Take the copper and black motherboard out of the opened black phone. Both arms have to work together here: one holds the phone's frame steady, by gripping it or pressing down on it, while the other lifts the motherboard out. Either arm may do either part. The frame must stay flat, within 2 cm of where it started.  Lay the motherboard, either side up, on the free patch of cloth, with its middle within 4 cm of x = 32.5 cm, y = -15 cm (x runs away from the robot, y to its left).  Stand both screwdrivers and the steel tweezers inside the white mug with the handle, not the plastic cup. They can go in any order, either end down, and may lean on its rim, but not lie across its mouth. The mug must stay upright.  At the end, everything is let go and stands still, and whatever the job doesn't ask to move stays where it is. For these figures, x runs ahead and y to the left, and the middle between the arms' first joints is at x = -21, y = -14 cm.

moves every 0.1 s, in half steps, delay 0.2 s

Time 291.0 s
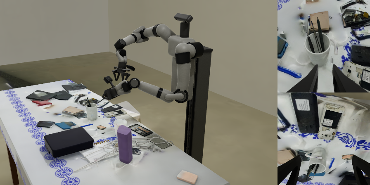C520 R467666742485598488568501426074e511593815 L443678701431550553561500579020e563661666

hold
hold
hold
hold
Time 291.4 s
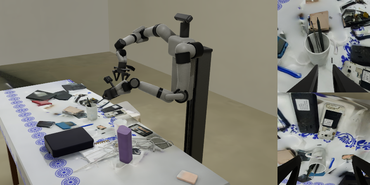C520 R467666742485598488568501426074e511593815 L443678701431550553561500579020e563661666

hold
hold
hold
hold
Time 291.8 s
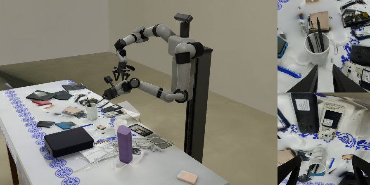C520 R467666742485598488568501426074e511593815 L443678701431550553561500579020e563661666

done
